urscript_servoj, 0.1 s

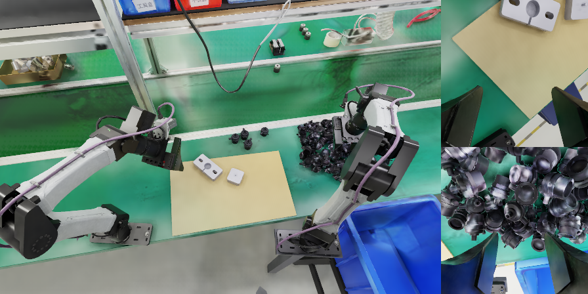R joints -25 101 82 -56 -5 -24, 319 -456 115, 27 -3 -96, -1 -100 3, 58. L joints -25 65 50 -44 17 -11, 203 152 140, 32 -48 -82, -39 -85 35, 86. Camera -182 -41 840, 55 4 -83, 5 -100 -1
servoj([-0.4301, 1.7625, 1.4226, -0.9776, -0.0873, -0.4131]) # right
rq_move(85) # right
servoj([-0.4413, 1.1301, 0.8733, -0.7700, 0.2969, -0.1902]) # left
rq_move(3) # left

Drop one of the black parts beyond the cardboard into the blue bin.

servoj([-0.1593, 1.8464, 1.5062, -0.8519, 0.0102, -0.0684]) # right
rq_move(81) # right
rq_move(0) # left
